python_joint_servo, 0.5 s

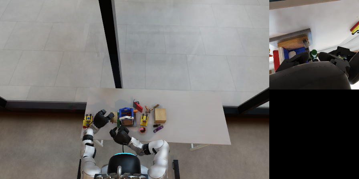R joints -53 -23 113 6 -78 63 -16, 275 56 88, 79 19 -58, -4 96 26, 22, tips -20 73 128, -20 100 122, -51 43 53. L joints -36 23 -14 62 90 -37 79, 356 101 96, 55 -61 -57, 17 -58 79, 12, tips 19 73 123, 13 85 122, 47 33 51. Camera 31 -30 1110, 45 -1 -89, 0 -100 2
right.servo_j([-0.920, -0.401, 1.968, 0.108, -1.361, 1.094, -0.276])
right.gripper.move(0.022)
right.move_thumb(-0.020, 0.073, 0.128)
right.move_index(-0.020, 0.100, 0.122)
right.move_middle(-0.051, 0.043, 0.053)
left.servo_j([-0.637, 0.410, -0.250, 1.075, 1.564, -0.646, 1.374])
left.gripper.move(0.012)
left.move_thumb(0.019, 0.073, 0.123)
left.move_index(0.013, 0.085, 0.122)
left.move_middle(0.047, 0.033, 0.051)

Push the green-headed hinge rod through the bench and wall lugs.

right.servo_j([-0.918, -0.419, 2.002, 0.063, -1.418, 1.130, -0.221])
right.gripper.move(0.028)
right.move_thumb(-0.020, 0.074, 0.128)
left.gripper.move(0.013)
